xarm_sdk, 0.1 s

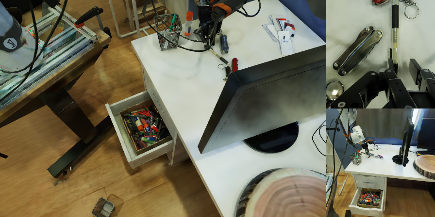R 541 -415 37, -4 -30 -95, -99 13 1, 29. Camera -42 -685 662, 34 31 -89, 66 -75 0
arm.set_servo_cartesian([540.6, -414.9, 36.9, 179.6, -17.9, -97.3])
arm.set_gripper_position(285)

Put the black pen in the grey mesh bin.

arm.set_servo_cartesian([545.1, -420.8, 17.8, 179.9, -19.8, -96.7])
arm.set_gripper_position(281)
